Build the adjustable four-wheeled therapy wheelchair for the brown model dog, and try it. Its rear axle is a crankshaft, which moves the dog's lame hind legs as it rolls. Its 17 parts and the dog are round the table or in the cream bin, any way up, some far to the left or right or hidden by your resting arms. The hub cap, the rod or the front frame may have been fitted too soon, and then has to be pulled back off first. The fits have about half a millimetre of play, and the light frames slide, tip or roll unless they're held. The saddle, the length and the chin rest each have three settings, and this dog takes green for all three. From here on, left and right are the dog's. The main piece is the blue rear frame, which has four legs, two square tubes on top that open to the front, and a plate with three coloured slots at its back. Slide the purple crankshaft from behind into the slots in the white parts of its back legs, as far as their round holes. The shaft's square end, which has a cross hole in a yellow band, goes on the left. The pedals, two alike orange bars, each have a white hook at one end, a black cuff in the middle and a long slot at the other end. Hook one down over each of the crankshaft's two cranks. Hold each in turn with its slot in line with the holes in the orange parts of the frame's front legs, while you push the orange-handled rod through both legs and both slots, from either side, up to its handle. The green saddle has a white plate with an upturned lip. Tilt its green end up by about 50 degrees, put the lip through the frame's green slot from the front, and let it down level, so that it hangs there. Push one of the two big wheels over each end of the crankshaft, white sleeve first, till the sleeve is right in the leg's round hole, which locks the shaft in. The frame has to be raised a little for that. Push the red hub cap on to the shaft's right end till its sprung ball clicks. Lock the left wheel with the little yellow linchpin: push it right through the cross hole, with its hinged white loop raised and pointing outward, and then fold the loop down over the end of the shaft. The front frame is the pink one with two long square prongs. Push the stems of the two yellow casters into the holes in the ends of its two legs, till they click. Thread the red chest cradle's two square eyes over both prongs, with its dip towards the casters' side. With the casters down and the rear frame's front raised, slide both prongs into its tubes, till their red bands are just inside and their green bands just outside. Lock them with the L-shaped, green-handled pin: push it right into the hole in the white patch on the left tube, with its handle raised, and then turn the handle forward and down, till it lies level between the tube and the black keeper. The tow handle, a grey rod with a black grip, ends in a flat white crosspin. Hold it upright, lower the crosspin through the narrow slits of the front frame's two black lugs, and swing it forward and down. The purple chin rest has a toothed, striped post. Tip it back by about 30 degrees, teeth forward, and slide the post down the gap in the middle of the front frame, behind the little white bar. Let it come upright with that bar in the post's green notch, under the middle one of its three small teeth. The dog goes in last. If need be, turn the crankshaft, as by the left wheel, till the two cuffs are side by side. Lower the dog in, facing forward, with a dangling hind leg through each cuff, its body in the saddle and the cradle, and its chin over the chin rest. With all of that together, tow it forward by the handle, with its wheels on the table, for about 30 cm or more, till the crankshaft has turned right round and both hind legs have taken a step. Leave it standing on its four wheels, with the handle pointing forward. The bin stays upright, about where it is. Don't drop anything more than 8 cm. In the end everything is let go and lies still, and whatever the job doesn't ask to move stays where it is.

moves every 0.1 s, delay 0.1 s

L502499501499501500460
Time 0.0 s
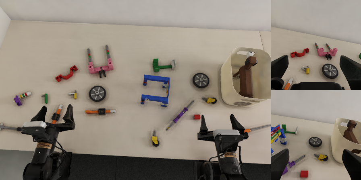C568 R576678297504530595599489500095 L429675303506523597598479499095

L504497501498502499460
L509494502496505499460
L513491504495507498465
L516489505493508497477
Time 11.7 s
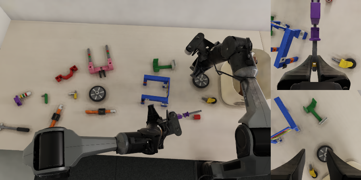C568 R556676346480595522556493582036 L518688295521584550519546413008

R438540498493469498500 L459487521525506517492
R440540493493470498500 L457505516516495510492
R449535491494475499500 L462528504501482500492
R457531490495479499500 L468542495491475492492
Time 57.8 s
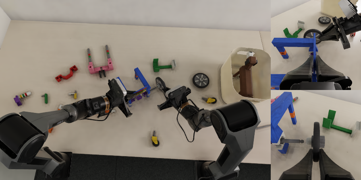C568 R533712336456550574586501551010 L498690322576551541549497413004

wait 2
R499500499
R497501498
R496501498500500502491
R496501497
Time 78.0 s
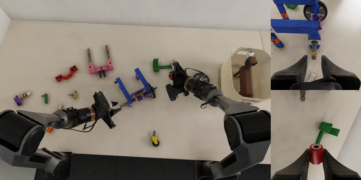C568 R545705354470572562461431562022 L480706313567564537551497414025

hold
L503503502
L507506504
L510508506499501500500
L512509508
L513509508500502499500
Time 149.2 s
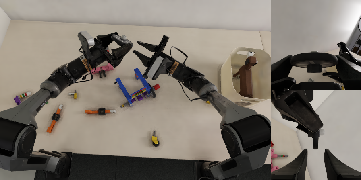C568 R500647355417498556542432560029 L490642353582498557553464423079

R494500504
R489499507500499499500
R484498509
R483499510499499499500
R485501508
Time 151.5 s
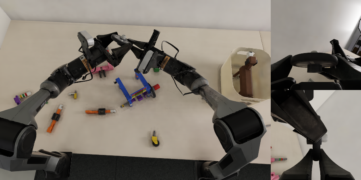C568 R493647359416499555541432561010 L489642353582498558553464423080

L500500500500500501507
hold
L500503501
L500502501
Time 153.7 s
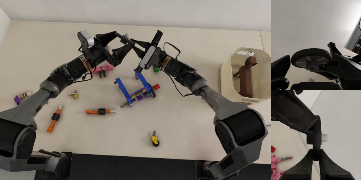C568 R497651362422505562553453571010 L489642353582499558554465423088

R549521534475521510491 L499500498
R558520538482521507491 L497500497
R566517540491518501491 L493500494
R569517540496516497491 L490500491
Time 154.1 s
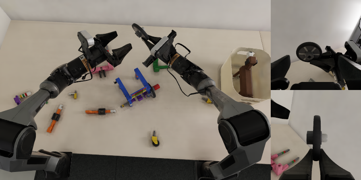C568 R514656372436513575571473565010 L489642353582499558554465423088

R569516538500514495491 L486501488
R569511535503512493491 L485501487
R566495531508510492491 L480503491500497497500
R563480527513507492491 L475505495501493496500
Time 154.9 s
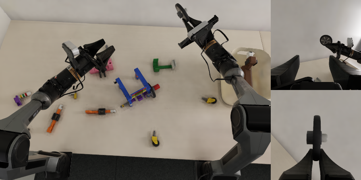C568 R549645388450503587577456546010 L473646352568493573566461435042

R491421486516494504491 L433532512500464499493
R489422482515493504491 L431539506497464503500
R488426478514493504491 L458543491489476503500
R487428475513493504491 L486542478484489501500
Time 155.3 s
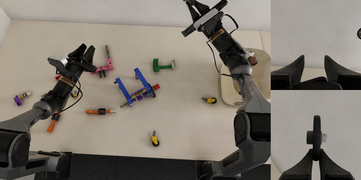C568 R545620384444486582576451544010 L454657354537495593585461464036

R487430471513493503491 L524530468482506498500
R486431468513493503491 L548518463483518496500
R489455476511496498491 L559510458482524495500
R491480485508500493491 L562509453481526496500
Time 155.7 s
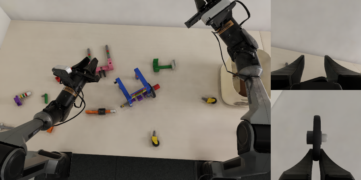C568 R541599375439474575574447541010 L465663342549511587578451462036

R500518504501505489491 L554512450478522500500
R507546519496508487491 L546513450475519504500
R512564526492510487491 L520514471474503506500
R515574529489512487491 L497516491473490508500
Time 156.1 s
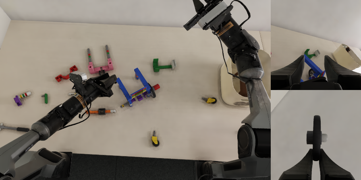C568 R540606376438480576568438539010 L480666326566532568570441460036

R516572526489511488491 L474520514473476508500
R516564522490510489491 L461522526473468506500
R514548516493508492491 L455525528474464505500
R512535512494506494491 L454531525472464504500
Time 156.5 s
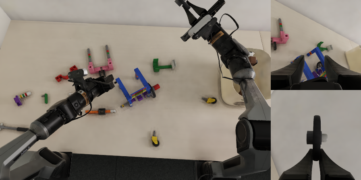C568 R543627381443496582562432540010 L471670332541556572581441500036

R511521509496505497491 L455534516470465502500
R509512508497504499491 L457535509469465502500
R508508507498504500491 L461535499468466501500
R508507507498504500491 L466534492468466501500
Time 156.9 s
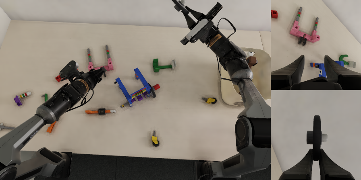C568 R544631381444498583561431540010 L459679337512579561572451549036

R508507507497503500491 L474532484466468500500
R507507506497503500491 L482530478464469500500
R506506505498503501491 L503524474463478502500
R504503503 L523519470461485503500
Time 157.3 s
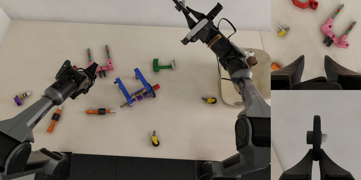C568 R545632382445500584562432540010 L454687333496596529550477583036

R502500502 L546508481475505506500
L562501490489522508500
L570496496501534508500
L571494499507538507500
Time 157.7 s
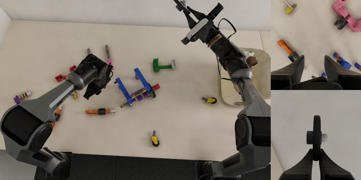C568 R546633383446500584562432540010 L472688329492599513563495578036

L560495498508533507500
L549497496507528506500
L528506499505517504500
L512513502502509503500
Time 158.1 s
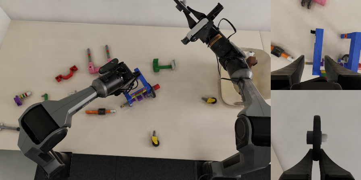C568 R546633383446500584562432540010 L489686326493597523585493553036

L502513504501504502500
L500510503
L498507501
L497506500
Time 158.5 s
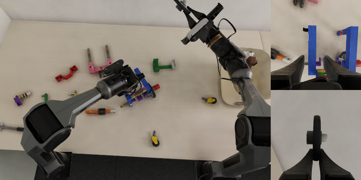C568 R546633383446500584562432540010 L491688327494597525586492551036

L497506499
L497506499
L498505500
L498504500
hold
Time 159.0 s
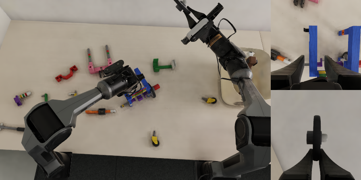C568 R546633383446500584562432540010 L490689327493597524586494550036

hold
hold
hold
L499504501
L499509502
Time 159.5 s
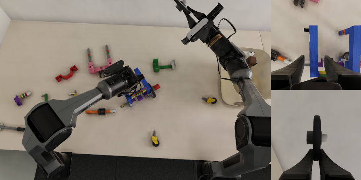C568 R546633383446500584562432540010 L490690327493597524587494550036

L498514504500498500500
L498517505
L497517505
L497516505
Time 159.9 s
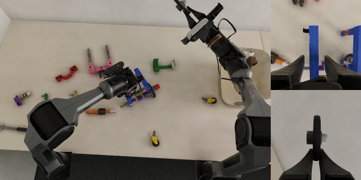C568 R546633383446500584562432540010 L489695328492597524587495550036

L498513504
L499510504500498500500
L499505503
L499502501
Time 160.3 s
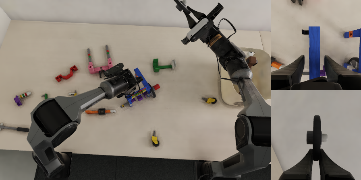C568 R546633383446500584562432539010 L489699329492597524587495550036

hold
hold
hold
L500499501501498499463
L500499501501498499463
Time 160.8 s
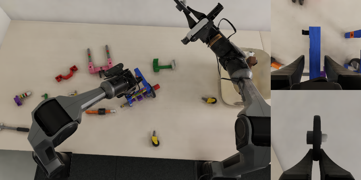C568 R546633383446500584562432539010 L489699329492597524586495551021

L500500501500499500479
L500500500500500500482
L500499500500500500482
L500500500500500500482
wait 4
L500497500
L500495500
L498488503
L497480506500502500490
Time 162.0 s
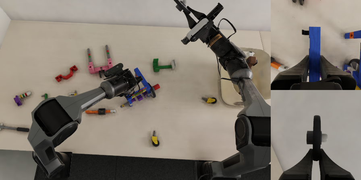C568 R546633383446500584562432539010 L488699330491597524585495552018

L486479519500509501490
L477479531500515501490
L471481539500519500490
L469483540501519500490
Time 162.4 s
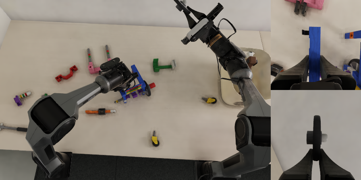C568 R546633383446500584562432539010 L480696337490597522591500541018

L479489530501515499490
L490495521502511498490
L501498512503506497490
L507500507503503497490
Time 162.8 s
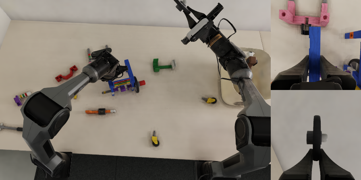C568 R546633383446500584562432539010 L472695344491597523596502528018

L507500504502501497490
L506500501
L506499501
L506498501
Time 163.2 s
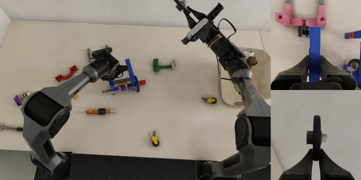C568 R546633383446500584562432539010 L472696345492597524596501528018

L506497501
L506497501
L505497501
L504497501
L503497501
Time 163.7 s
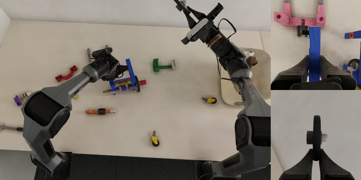C568 R546633383446500584562432539010 L473696345493597524596500528018

L502497501
L501497501
L501498501
L501498501
L501498501
L501498501
L501498501
L501498501
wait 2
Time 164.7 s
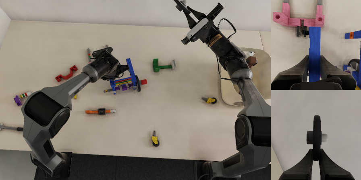C568 R546633383446500584562432539010 L474696345494597524596499528018

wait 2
L495496496500495500490
L492492492500490500490
L487488487499485500490
L483488483498481501490
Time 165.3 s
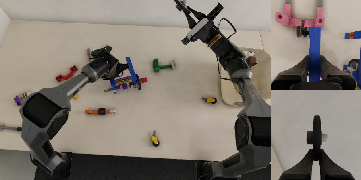C568 R546633383446500584562432539010 L473692345494597525594496535018

L481491483498483502490
L482494484498485502490
L487499489498491502490
L491502493498495502490
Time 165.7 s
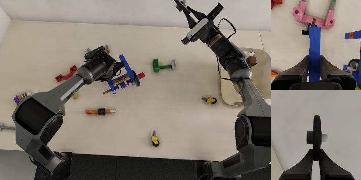C568 R546633383446500584562432539010 L470688341491597524587496549018

L493504495498497503490
L493504496498498503490
L493504496498498503490
L494504496498499502490
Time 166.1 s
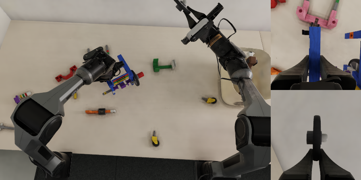C568 R546633383446500584562432539010 L470688341490597523586496551018

L495504497
L496504498
L497502499
L499501499
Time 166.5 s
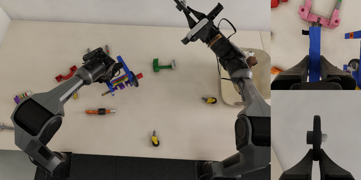C568 R546633383446500584562432539010 L469689340489597522586498551018

L499501500
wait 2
R494493498499500502491
R487486496498500504491
R472477490493500509491
R457468483490500513491
R446484474484500514491
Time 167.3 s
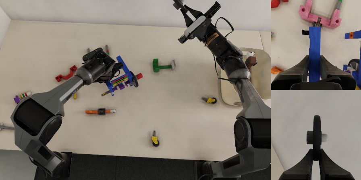C568 R539629381447501585567440543010 L469689340489597522586498551018

R443505469478500514491
R446528465474501512491
R451542463471502510491
R457548458471503508491
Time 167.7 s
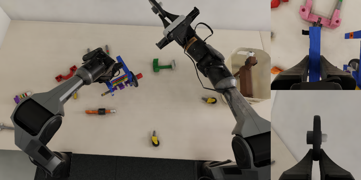C568 R518633370445514582574462556010 L469689340489597522586498551018

R462547454472503506491
R467547449474504504491
R472547447474505503491
R478549445476506501491
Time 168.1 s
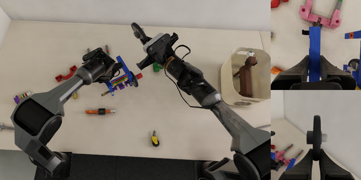C568 R505649354446535577577484561010 L469689340489597522586498551018

R483550444476506500491
R489552446478507498491
R493552448480507495491
R497553453482507493491
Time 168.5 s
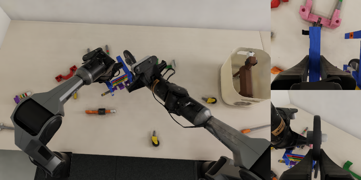C568 R499666335451554568582501558010 L469689340489597522586498551018

R499553456484506491491
R496554460486506491491
R493556463487506491491
R488552468489505491491
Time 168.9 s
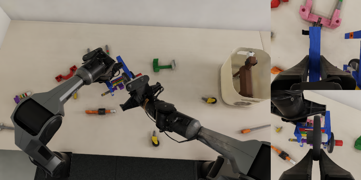C568 R496682320459569560585504553010 L469689340489597522586498551018

R484547472492503491491
R478537476496502493491
R471529480499502495491
R464520483501501497491
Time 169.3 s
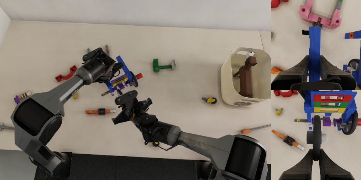C568 R488696310465576554586504550010 L469689340489597522586498551018

R461516484
R459514489
R458513493
R458511505502501498491
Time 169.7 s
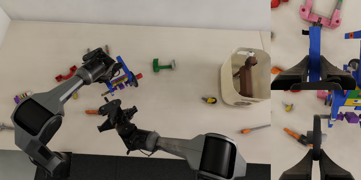C568 R473702306465576554586503551010 L469689340489597522586498551018

R459510513
R460510518
R462510521502500498491
R481508522502500497491
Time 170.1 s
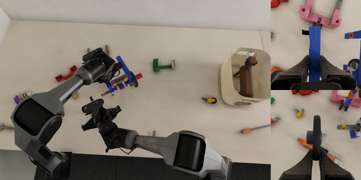C568 R457705310465576554586504550010 L469689340489597522586498551018

R500506521502500497491
R513503518502501497491
R515501514
R512501508
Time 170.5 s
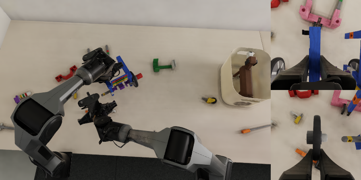C568 R458708316467577555587502548010 L469689340489597522586498551018

R507498503
R502495502
R501495501
R502495501
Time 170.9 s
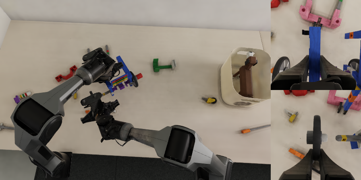C568 R459708316468577555588501548010 L469689340489597522586498551018

R502495501
R501496501
R501498501
hold
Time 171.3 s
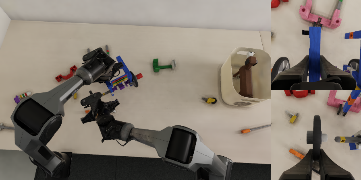C568 R459707316468576556587501549010 L469689340489597522586498551018

hold
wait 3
R502499500
R504499500499500500491
R505498501498500499491
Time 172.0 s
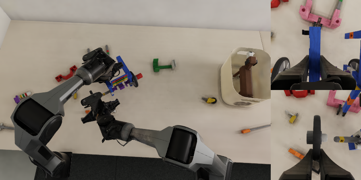C568 R460707316468576556587501550010 L469689340489597522586498551018

R506498501
R504499500
R502500499
hold
